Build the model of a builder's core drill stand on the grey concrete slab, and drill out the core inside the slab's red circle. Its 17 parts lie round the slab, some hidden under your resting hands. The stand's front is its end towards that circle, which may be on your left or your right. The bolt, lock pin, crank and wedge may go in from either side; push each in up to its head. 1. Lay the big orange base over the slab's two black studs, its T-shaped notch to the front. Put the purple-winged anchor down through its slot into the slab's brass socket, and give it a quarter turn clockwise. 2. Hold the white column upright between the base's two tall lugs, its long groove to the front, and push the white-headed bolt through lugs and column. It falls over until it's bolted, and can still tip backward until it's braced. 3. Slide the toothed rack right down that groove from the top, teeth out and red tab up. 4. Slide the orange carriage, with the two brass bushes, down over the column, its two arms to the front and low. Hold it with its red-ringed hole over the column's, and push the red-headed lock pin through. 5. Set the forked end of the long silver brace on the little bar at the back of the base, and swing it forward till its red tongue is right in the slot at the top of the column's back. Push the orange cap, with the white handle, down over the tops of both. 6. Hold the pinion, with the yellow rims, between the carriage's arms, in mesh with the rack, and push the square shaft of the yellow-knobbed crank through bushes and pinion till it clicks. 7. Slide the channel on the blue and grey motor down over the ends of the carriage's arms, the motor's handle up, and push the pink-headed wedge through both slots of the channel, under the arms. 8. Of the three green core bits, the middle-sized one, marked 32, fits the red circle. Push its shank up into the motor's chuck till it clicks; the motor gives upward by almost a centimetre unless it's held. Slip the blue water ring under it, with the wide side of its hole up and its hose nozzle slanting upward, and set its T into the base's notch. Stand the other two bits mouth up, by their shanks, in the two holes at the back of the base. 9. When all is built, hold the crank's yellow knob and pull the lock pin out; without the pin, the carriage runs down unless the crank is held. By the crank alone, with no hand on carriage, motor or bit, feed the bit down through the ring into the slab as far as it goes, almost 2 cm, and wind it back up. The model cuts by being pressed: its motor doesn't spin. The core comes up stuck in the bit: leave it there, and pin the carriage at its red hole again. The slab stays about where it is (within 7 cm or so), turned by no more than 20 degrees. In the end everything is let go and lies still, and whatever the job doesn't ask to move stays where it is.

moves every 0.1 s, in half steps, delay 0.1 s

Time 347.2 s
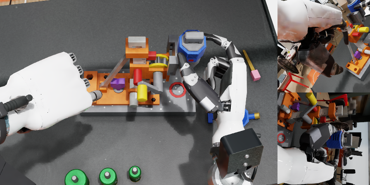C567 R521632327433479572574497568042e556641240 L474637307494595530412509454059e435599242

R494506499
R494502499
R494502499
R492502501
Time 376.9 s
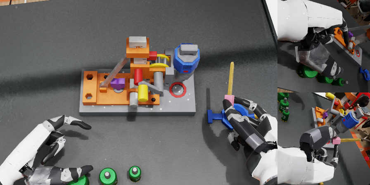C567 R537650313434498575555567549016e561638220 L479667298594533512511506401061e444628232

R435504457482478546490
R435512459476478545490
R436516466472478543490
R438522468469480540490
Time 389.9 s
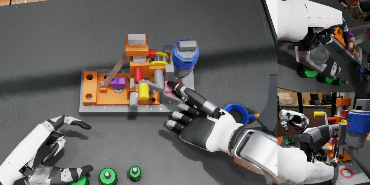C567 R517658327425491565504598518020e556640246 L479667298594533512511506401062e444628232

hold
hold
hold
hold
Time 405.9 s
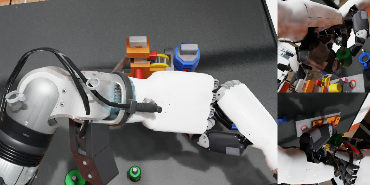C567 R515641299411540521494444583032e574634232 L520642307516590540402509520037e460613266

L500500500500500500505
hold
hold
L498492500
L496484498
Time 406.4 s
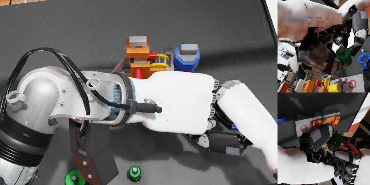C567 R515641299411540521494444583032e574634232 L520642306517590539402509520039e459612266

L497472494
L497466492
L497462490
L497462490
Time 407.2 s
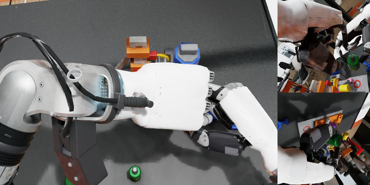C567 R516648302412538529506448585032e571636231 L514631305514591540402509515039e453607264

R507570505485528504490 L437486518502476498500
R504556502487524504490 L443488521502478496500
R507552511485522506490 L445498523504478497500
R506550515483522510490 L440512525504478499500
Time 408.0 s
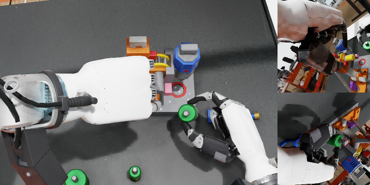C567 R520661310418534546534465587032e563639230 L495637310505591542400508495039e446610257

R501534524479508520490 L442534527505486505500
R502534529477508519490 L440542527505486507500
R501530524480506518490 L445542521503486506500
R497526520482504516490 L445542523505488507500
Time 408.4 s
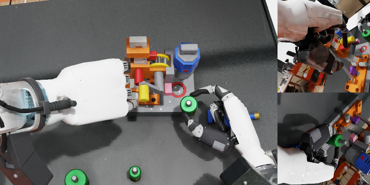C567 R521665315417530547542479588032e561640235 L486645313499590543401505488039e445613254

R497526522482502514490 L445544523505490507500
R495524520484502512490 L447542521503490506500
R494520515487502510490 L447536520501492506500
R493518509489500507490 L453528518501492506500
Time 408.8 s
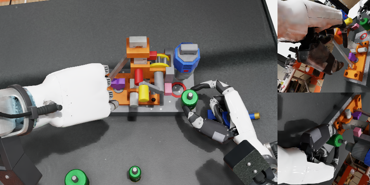C567 R522668320416527547546490588032e559640240 L479652315496590544401503485039e445615253

R491514509491500505490 L456526515501494506500
R489510507493498505490 L464522512501494506500
R489508505494498503490 L466520510501496506500
R490506503 L473516509499496504500
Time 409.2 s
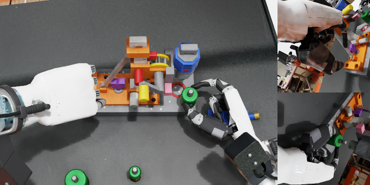C567 R523670322416527547548496588032e558640242 L474656317493589544402501483039e445615253

R488504500 L475514505
R485504506498498504490 L483506506
R485506510495498505490 L489502505
R484506512495498505490 L490500503
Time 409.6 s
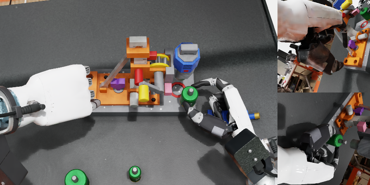C567 R522670323416526547549498587032e558640243 L472658317493590543402501482039e445615253

R485504510496498503490 L492498503
R485502504 L492498503
R486502500 L492498503
R486502498 L494500503
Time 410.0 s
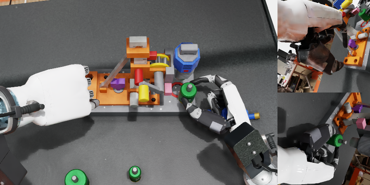C567 R522671325416526548550501587032e557640245 L472658318492590543402500481039e445614253

R486500498 L496500503
R486500498
R486500498
R488500498
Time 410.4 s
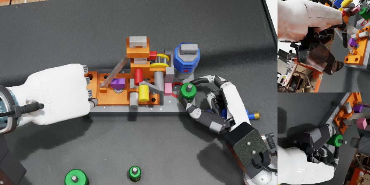C567 R522671325416525548549501587032e557640245 L471658318491589544402500481039e445614253

R490500497
R492500497
R494500497
hold
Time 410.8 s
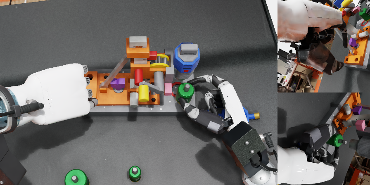C567 R521671325415525547548501588032e557640245 L471658318491589544402500481039e445614253

hold
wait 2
R499500508
R494500517
R496500516
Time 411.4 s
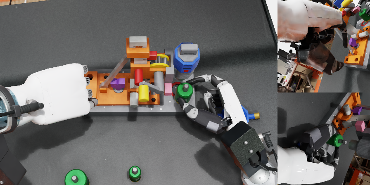C567 R520671326415526546548501588032e556640246 L471658318491589544402500481039e445614253

R496500514
R496500514
R494500515
R494500515
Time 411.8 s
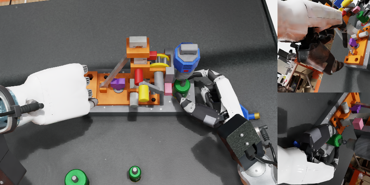C567 R519671328415526546548501588032e555639250 L471658318491589544402500481039e445614253

R496500516
R496498516
R499498510
R501498506
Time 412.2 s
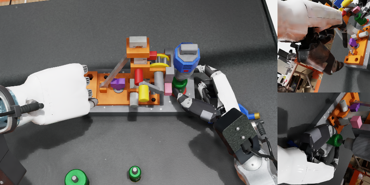C567 R518671330415526546548501588032e554638253 L471658318491589544402500481039e445614253

R501498504
R501496504
R501494504
R501494504
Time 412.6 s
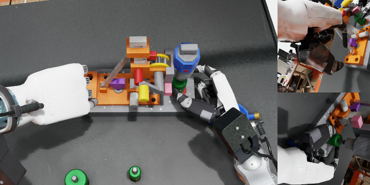C567 R518671330415526546548501588032e554638253 L471658318491589544402500481039e445614253

R501496504
hold
hold
hold
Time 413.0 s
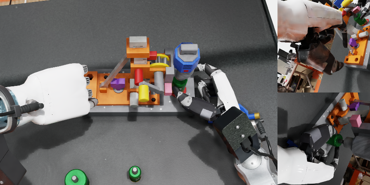C567 R518671331415526546548501588032e554637253 L471658318491589544402500481040e445614253

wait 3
R500500502500502500490
R500498502
hold
R498496500
hold
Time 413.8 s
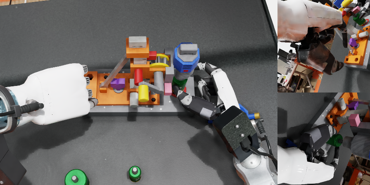C567 R518670331416526547549501587032e554638253 L471658318491589544402500481040e445614253

R500496498
R498496500
R498496500
R498496500
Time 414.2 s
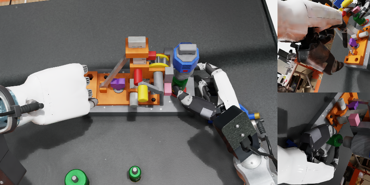C567 R518670331416526547549501587032e554638252 L471658318491589544402500481040e445614253

R498494498
R498492498
R498492500
R498492500
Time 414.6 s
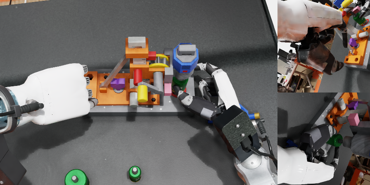C567 R518670331416526547549502587032e554638251 L471658318491589544402500481040e445614253

R498494500
R498494500
R498494502
R498494502
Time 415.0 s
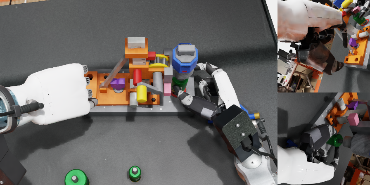C567 R518669331416527547549501587032e554638251 L471658318491589544402500481040e445614253

R498494502
R498494502
R498496500
hold
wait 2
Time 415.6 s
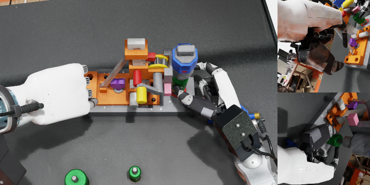C567 R518669331416527547549501587032e555638251 L471658318491589544402500481040e445614253

hold
R500502502
R500504502
R502508500
R502510500498502500490
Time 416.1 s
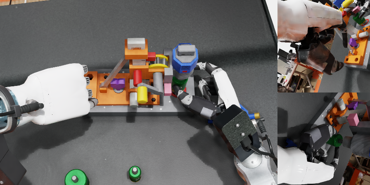C567 R518670331416526547548500587032e554638251 L471658318491589544402500481040e445614253

R502506498499504496490
R501504496501506492490
R499502496501504492490
R498504498
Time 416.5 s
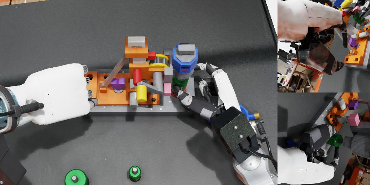C567 R518669331417527549551499586032e554639250 L471658318491589544402500481040e445614253

R500504500
R500504498
R500504498
R500504500
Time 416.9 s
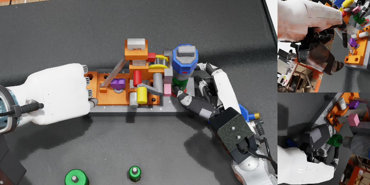C567 R518670331418528549551498586032e554639250 L471658318491589544402500481040e445614253

R500504500
R500504498
hold
hold
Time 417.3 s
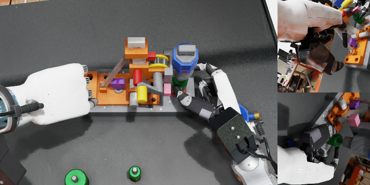C567 R518670331418529549551498586032e554639250 L471658318491589544402500481040e445614253

hold
R498500498498502502490
R497500496496504503490
R498498498
R504502499
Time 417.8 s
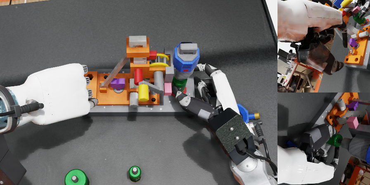C567 R518669330418528550552499585032e554639249 L471658318491589544402500481040e445614253

R502502498
hold
R500502498
R499502496
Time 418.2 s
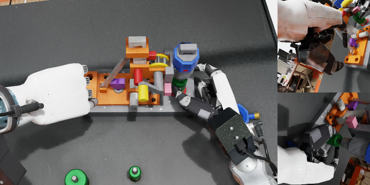C567 R518669330418528550552500585032e554639248 L471658318491589544402500481040e445614253

R500502498
R500504498
R502506498
R504506499
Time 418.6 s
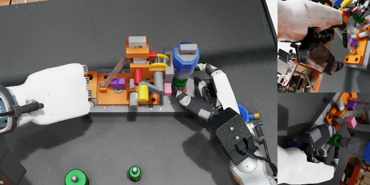C567 R518668330418528550552499585032e554640248 L471658318491589544402500481040e445614253

R502504496
R501504496
R501504496
R498504498
R500504498
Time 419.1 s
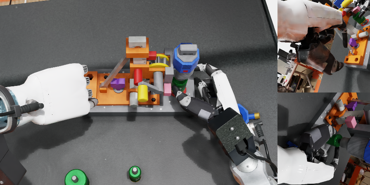C567 R518668330418528550552500585032e554640247 L471658318491589544402500481040e445614253

R502502498
R504502499
R504502499
R502504496
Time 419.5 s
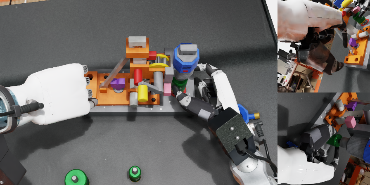C567 R518668330418528550552500585032e555640247 L471658318491589544402500481040e445614253

R502502496
R500502498
hold
hold
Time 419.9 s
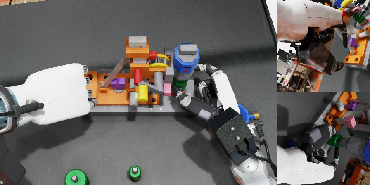C567 R518668330418528550552500585032e555640247 L471658318491589544402500481040e445614253

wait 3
R500496500498498504490
R500492500497498506490
R500488500498498500490
R504484501501500492490
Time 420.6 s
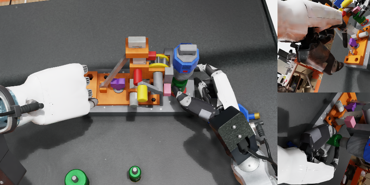C567 R518668330417528549551503586032e555640246 L471658318491589544402500481040e445614253

R504482501502500488490
R502482502503500488490
R501480504505500493490
R501476504504500497490
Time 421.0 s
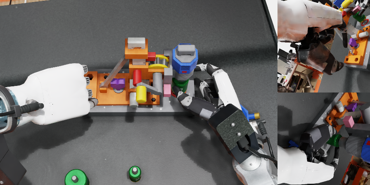C567 R518667329419533548551501586032e556640245 L471658318491589544402500481040e445614253

R499476506506500499490
R499474508508500501490
R499478508508500501490
R497478508508500501490
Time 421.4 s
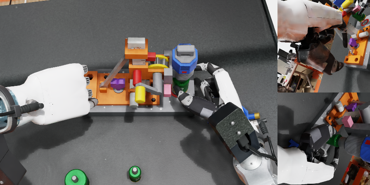C567 R518666329419534548552501586032e557640244 L471658318491589544402500481040e445614253

R499484508507500505490
R499492506507500509490
R499494506505500509490
R499496506505502511490
